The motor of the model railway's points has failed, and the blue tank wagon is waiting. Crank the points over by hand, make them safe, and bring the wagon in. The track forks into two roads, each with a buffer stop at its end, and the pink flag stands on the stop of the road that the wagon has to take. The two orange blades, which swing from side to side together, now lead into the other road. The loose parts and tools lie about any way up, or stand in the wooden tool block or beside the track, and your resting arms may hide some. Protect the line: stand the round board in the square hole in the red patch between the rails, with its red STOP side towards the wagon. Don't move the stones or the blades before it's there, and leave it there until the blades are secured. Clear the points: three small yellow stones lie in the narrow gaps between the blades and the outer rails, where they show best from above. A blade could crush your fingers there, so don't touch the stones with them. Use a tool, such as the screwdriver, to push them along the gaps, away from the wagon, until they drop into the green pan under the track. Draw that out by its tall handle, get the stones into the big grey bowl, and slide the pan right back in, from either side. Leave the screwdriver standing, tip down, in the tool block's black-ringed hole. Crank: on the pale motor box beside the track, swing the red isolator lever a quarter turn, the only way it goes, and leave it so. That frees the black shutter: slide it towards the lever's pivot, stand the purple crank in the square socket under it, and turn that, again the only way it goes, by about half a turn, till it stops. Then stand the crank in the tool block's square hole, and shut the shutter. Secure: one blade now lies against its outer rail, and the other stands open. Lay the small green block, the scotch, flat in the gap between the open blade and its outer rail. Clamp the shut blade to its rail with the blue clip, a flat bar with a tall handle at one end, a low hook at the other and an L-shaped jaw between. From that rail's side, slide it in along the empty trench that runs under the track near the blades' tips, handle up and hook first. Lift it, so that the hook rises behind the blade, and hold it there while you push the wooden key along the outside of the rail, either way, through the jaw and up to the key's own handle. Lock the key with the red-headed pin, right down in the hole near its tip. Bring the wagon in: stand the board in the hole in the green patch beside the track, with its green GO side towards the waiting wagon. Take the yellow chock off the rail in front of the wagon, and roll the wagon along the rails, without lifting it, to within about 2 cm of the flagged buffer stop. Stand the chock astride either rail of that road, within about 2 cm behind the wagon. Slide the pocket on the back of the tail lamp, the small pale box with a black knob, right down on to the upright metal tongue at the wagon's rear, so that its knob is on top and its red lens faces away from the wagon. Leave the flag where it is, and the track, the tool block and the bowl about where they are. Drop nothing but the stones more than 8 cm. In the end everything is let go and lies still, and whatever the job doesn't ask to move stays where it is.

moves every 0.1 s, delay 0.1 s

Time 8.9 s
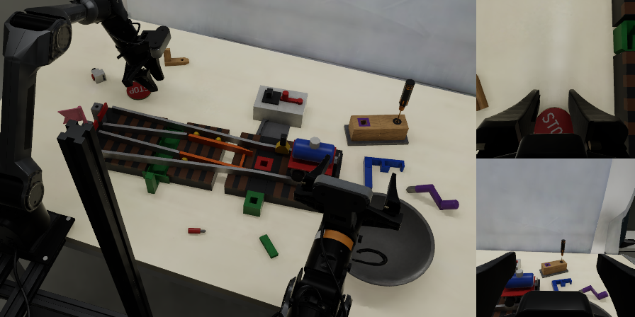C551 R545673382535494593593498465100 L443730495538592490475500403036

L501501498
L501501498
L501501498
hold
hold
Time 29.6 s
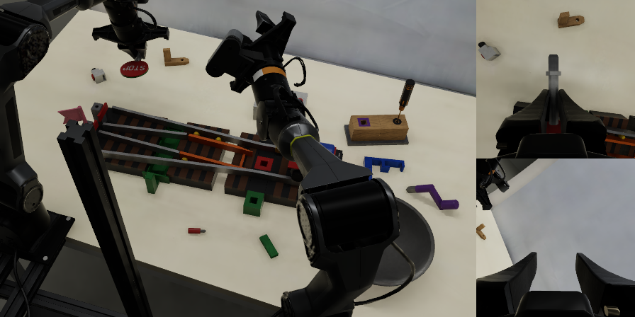C551 R501650444478502598555417514047 L439703485510597522599491493012

R476511516501496493500
R477512515501497493494
R473514515501496492494
R470517517501496491500
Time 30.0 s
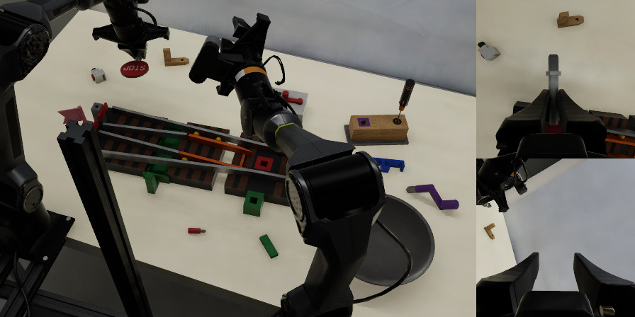C551 R491657450472506596544412519040 L439703485510597522599491493012

R477513513501497493500
R477514512502497494495
R474516512502496493495
R470519513502496492500
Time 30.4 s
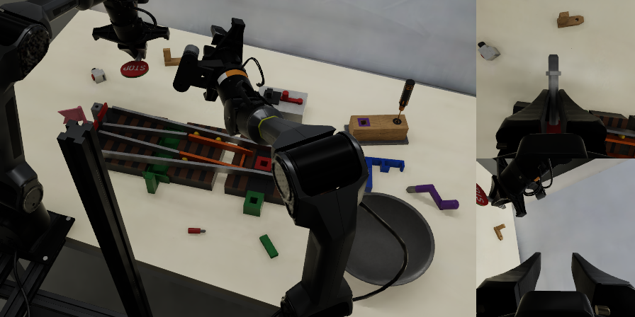C551 R483664453468510594535409522037 L439703485510597522599491493012

R476514510502497494500
R476515509502497493495
R474518510502496493495
R471521511502496492500
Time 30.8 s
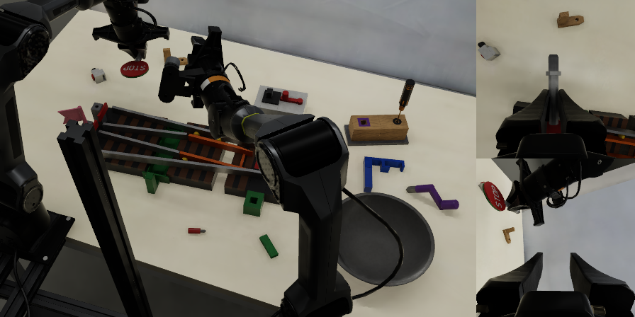C551 R473673456464514592523406524031 L439703485510597522599491493012

R477516508502497494500
R476516507503497494500
R474518507503496493500
R471522508503496492500
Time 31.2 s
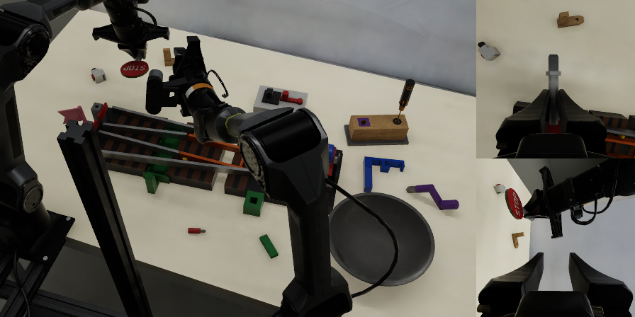C551 R465680458460517590515404525031 L439703485510597522599491493012

R477517506503497494500
R477517506504497494500
R474519506504497494500
R472521506504496494500
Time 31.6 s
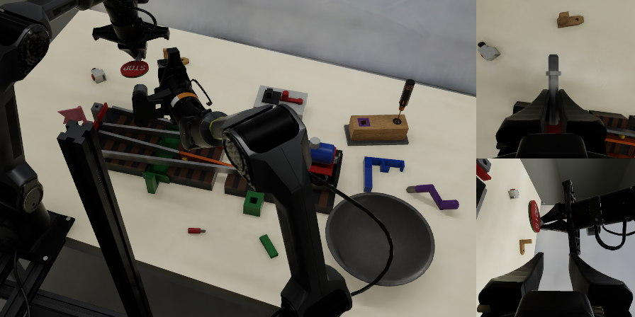C551 R455690459457520588503403524031 L439703485510597522599491493012

R477517505503497495500
R480512507504498496500
R482507508505499497500
R485505509505499499500
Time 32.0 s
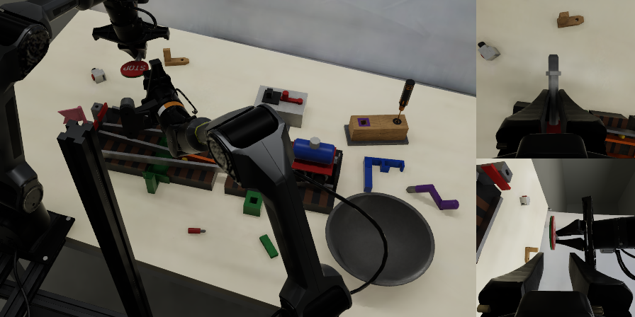C551 R448697461455521587495403522031 L439703485510597522599491493012

R488504508504499499500
R489503507504499500500
R491501506504500500500
R491499505504500500500
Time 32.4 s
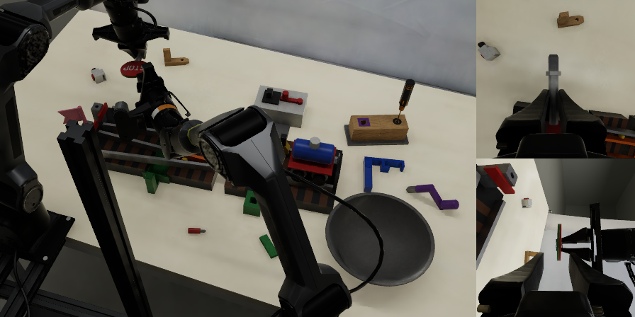C551 R444701462454520586493402520031 L439703485510597522599491493012

R492499504503500499500
R492499504
R493500505503500500500
R495499504
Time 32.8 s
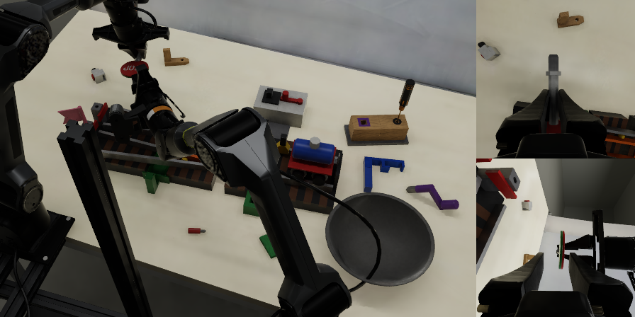C551 R442702463454520586491402518031 L439703485510597522599491493012

R498497503
R499495502
R499494502
R499494502
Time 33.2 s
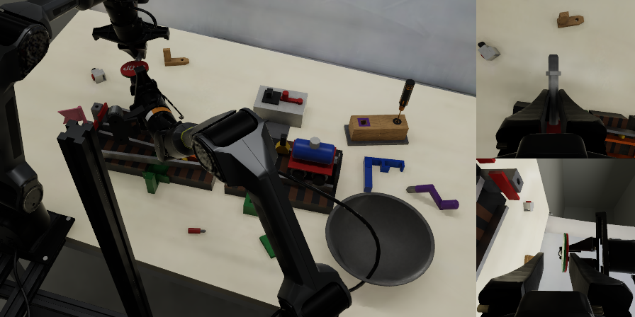C551 R441703463454520586491402518031 L439703485510597522599491493012

R499494502
R499495502
R500497501
hold
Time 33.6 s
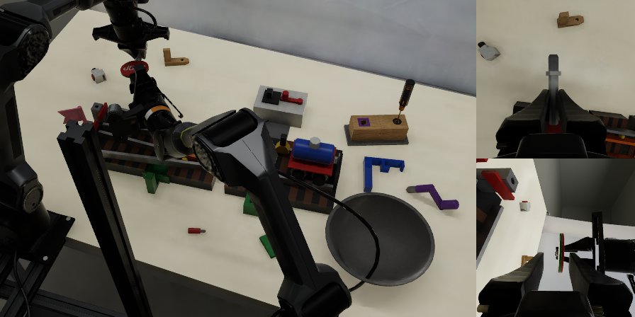C551 R441701464454518587492402516031 L439703485510597522599491493012

hold
hold
R498500507
R497500512
R496500514499501501500
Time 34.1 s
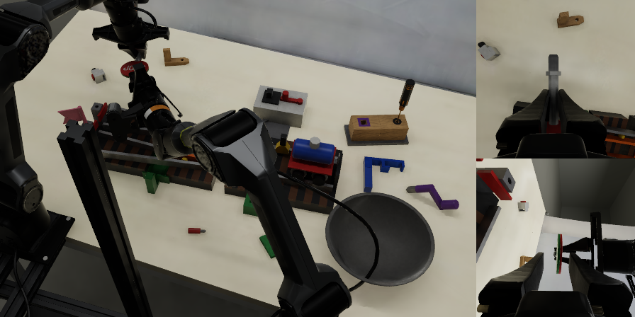C551 R440701465453517587492401515031 L439703485510597522599491493012

R498503510
R500505509
R501505508
R500504509
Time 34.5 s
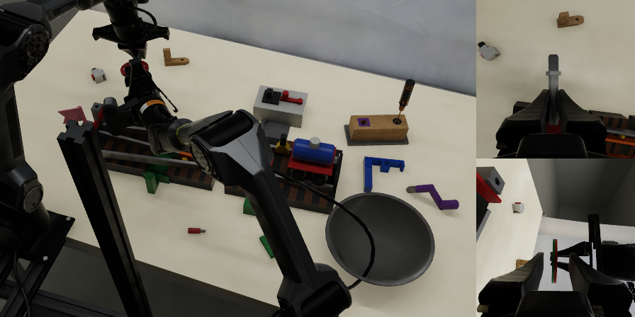C551 R438700468453516587494401514031 L439703485510597522599491493012

R500504509
R500504509
R501504509
R502504507498501500487
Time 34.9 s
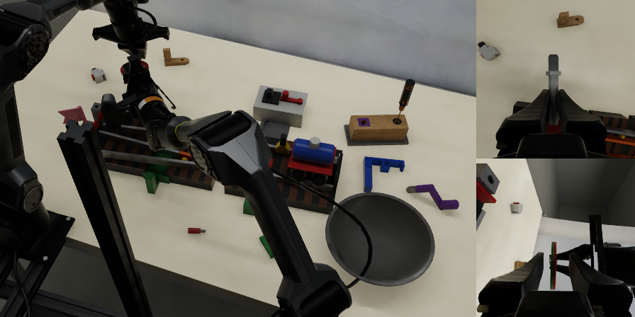C551 R437700471453516587494401514031 L439703485510597522599491493012

R503504504498501500487
R503504502498500500494
R503504502
R503504502
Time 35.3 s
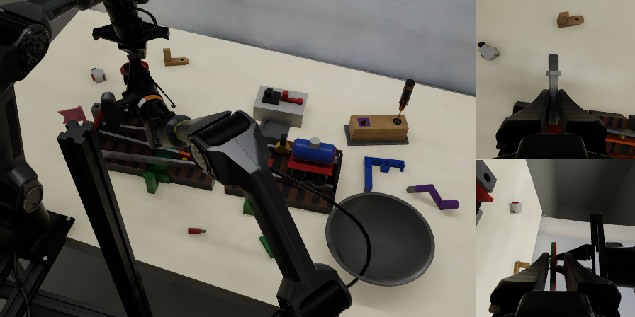C551 R437700471454516587494401515019 L439703485510597522599491493012

R503504502
R502503501499500499493
R501502500499500499493
hold
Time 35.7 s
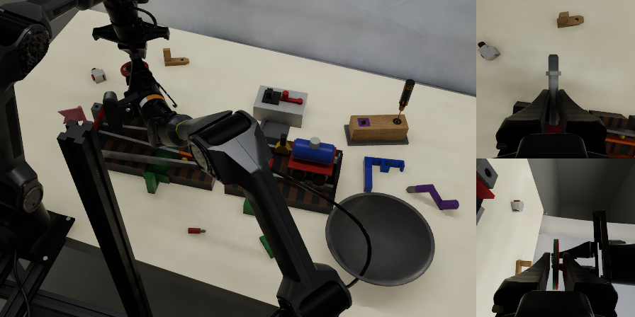C551 R438701472454517587494401516014 L439703485510597522599491493012

hold
hold
hold
R500499500501500500489
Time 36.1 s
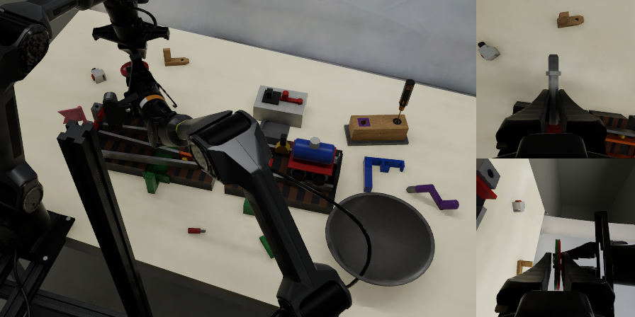C551 R438702472454518587494402517012 L439703485510597522599491493012

R500499500500500500489
hold
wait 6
L500500500500500500518
L500500500500500500518
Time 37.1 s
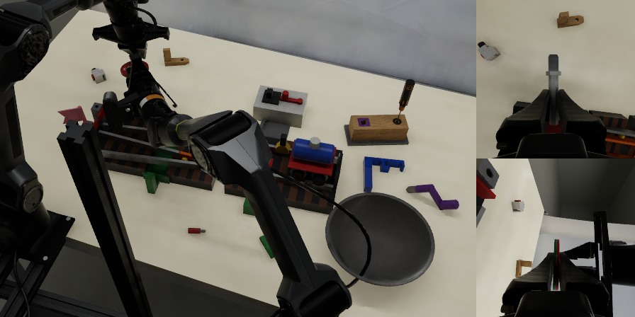C551 R438701472454517587494402516006 L439703485510597522599491493015

L500500500500500500512
hold
R500497501
R500498501
R500498500 L499493498
R500498500 L498486496
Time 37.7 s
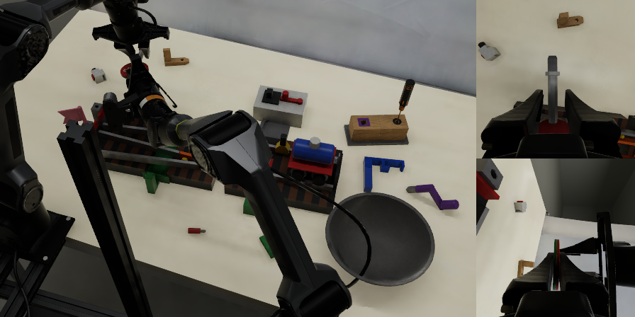C551 R438702472454519587493402518006 L439702485510597522599491493028

L497480494
R500498501 L496477493
R506497496495500505496 L497485495
R512496491489500509496 L498493496
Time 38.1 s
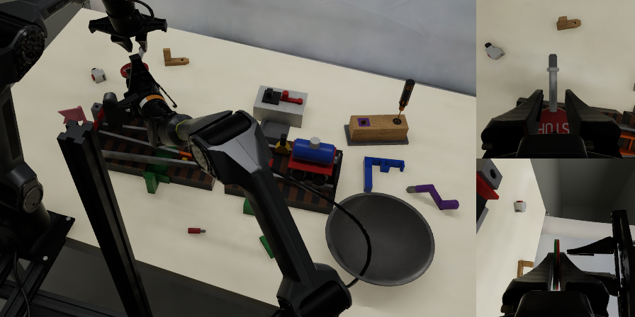C551 R438702472454519587494402518006 L439696484511597523599491493028

R516491489485500513496 L499499498
R515486490483500515496
R514483491483501516496
R514484491482502516496
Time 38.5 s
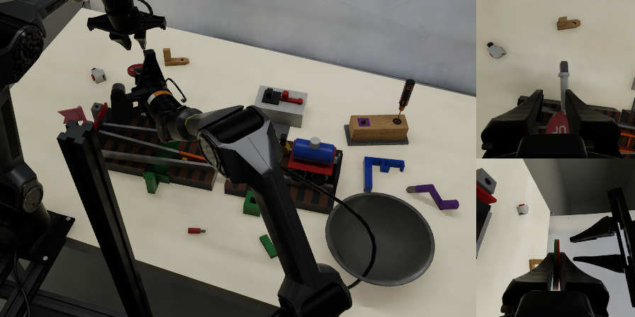C551 R443698469452525584512407535006 L438695483511597523599491493028

R515485491482503516496
R516487491482503516496
R518488491482505515496
R519489491481506515496
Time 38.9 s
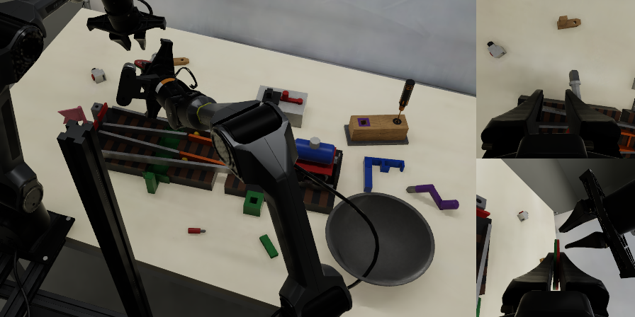C551 R448693467451531582530418548006 L438695483510597523599491493028

R520490491482507514496
R522491490482507514496
R523492490482509513496
R525493490482510513496
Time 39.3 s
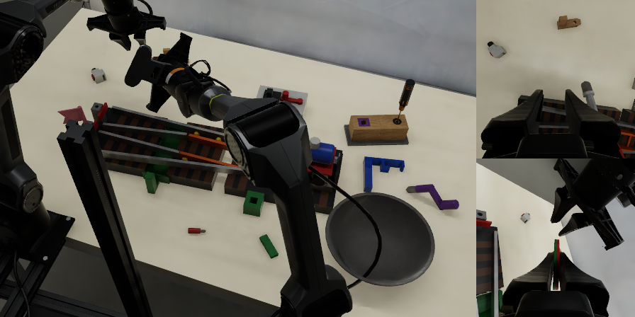C551 R454689465453538580549436559006 L438695483510597522599491493028

R526495489482511512496
R527496489482512513496
R528498489482514513496
R529499488483515512496
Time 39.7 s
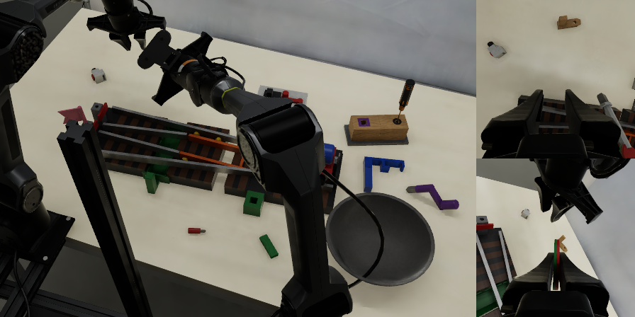C551 R464686462458546578567457561006 L438695483510597522599491493028

R530500487483516512496
R531501487484516510496
R533502487485517509496
R533503486485517508496
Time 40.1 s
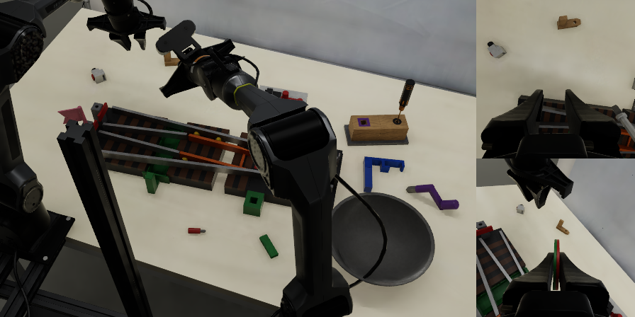C551 R472685459465553577581476554006 L438695483510597522599491493028

R534505485485519508496
R535506484486519507496
R535507482486520507496
R536508481487520506496
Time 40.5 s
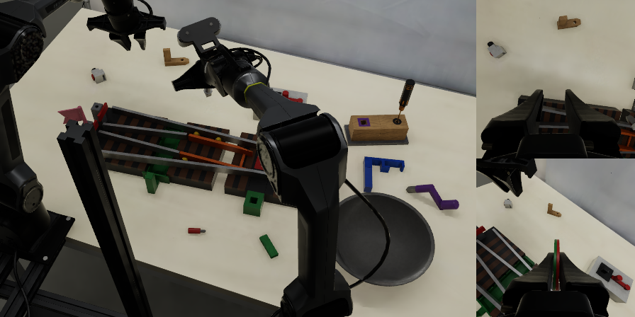C551 R483686454476562575594494535006 L438695483510597522599491493028

R536510480487520505496
R537511479487521504496
R538513478487521503496
R538514476488522503496
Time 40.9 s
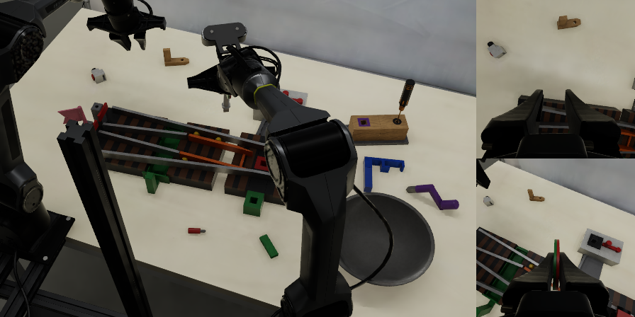C551 R492688449487569571599504515006 L438695483510597522599491493028

R538517474488521502496
R535518474488520501496
R527515479491515499496
R521516481492510498496
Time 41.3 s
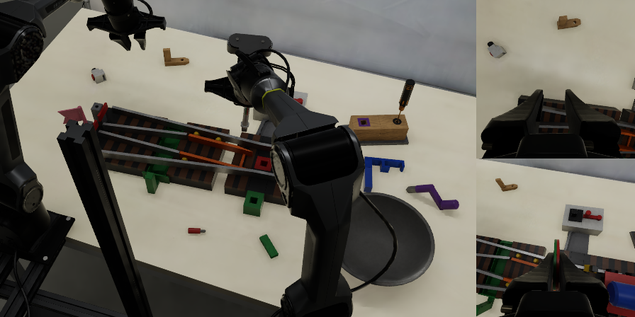C551 R503693441501578563599509488006 L438695483510597522599491493028

R517516483493507497496
R515516484493505496496
R514513486493504496496
R513511488494504497496
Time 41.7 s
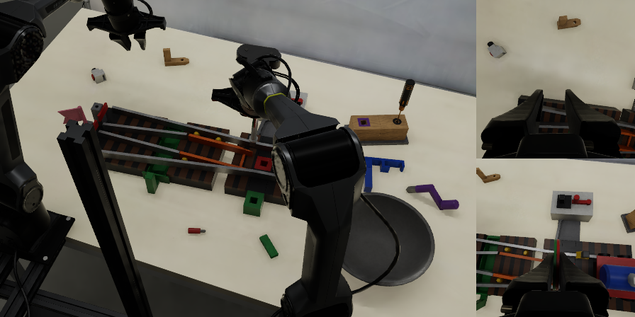C551 R506696438504581559598508482006 L438695483510597522599491493028

R511510489495503497496
R510510489495503497496
R510510489495503497496
R510509490495503497496
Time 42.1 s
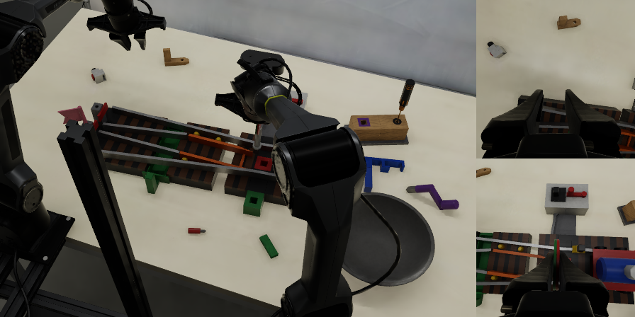C551 R508699436506583556597507479006 L438695483510597522599491493028

R510509490495502496496
R509507492496501496496
R508506493497501497496
R507505494497501497496
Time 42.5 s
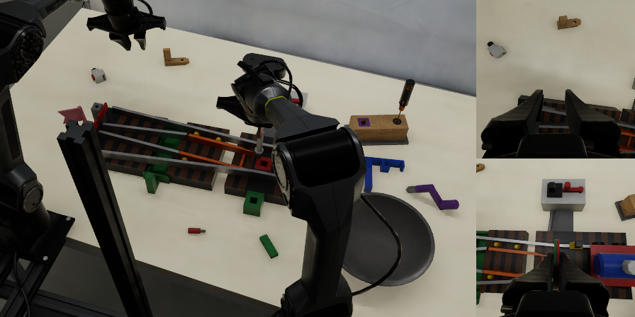C551 R509700434508584554597506477006 L438695483510597522599491493028

R507504495497500497496
R507503495497500497496
R506503495497500497496
R505503496498500497496
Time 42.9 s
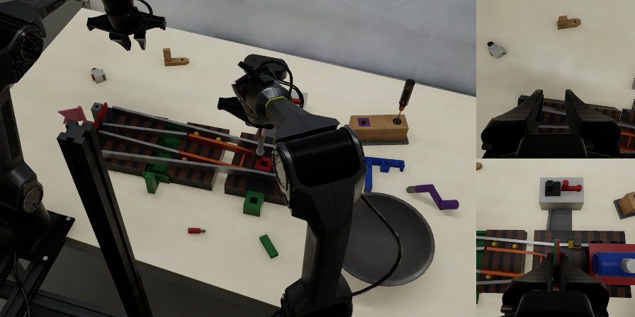C551 R509701434509584553597505476006 L438695483510597522599491493028

R503502497
R502501498
hold
hold
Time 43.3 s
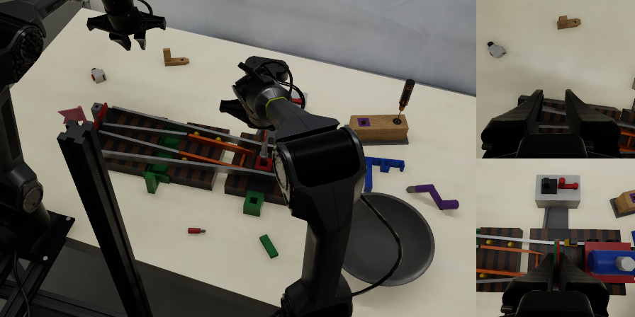C551 R511701433511585552597503476006 L438695483510597522599491493028

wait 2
R499502500
R499503499500499499496
R499505499
R498505501
R498505502
